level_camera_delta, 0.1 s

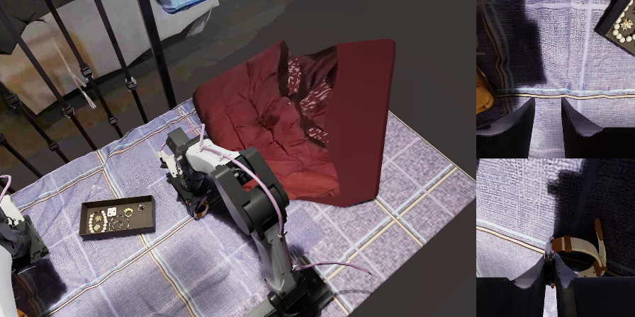R -133 925 388, -30 94 -13, 71 31 63, 8. L -460 812 222, -22 93 30, 80 0 60, 27. Camera 958, 0 86 52, 100 0 0

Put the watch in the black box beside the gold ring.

R496483505503500502493 L500500500500500500499
